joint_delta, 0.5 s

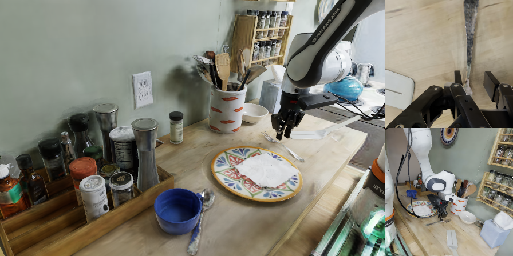R joints -10 -10 -10 -166 -3 157 0, 330 -112 48, 0 0 -100, 31 95 0, 35. Camera 29 666 463, 62 -64 -46, -70 -71 4

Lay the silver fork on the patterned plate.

R513554492489535566477501
